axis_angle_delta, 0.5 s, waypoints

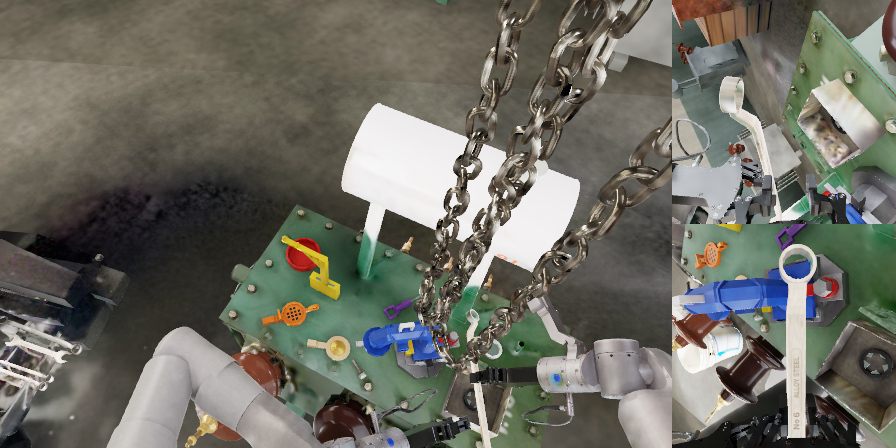R 460 -153 183, -13 60 -79, 36 -72 -60, 16. L 365 -135 176, 64 -60 -48, -15 51 -85, 33. Camera 149 0 1107, 47 22 -86, 43 -90 0

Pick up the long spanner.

right position: 0.1 0.5 0.5; rotation: 0.77 -0.54 0.34 0.8; gripper: 0.0
left position: 0.0 -0.9 0.2; rotation: 0.50 -0.70 -0.52 1.9; gripper: 3.4
